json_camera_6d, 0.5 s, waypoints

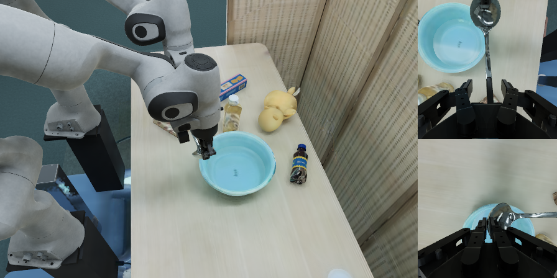R -10 42 912, 2 64 77, -33 -72 61, 6. L -72 -117 1002, 9 81 58, -95 24 -19, 50. Camera 962, 0 -62 -78
{"right": {"position": [-0.010, 0.042, 0.912], "rotation": [-0.945, 0.266, -0.191, -0.327, -0.724, 0.608], "gripper": 0.006}, "left": {"position": [-0.072, -0.117, 1.002], "rotation": [0.298, 0.535, -0.791, -0.951, 0.242, -0.194], "gripper": 0.050}}

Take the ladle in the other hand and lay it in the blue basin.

{"right": {"position": [-0.014, 0.034, 0.915], "rotation": [-0.948, 0.245, -0.204, -0.319, -0.739, 0.593], "gripper": 0.000}, "left": {"position": [-0.071, -0.117, 1.002], "rotation": [0.297, 0.536, -0.790, -0.951, 0.242, -0.193], "gripper": 0.050}}
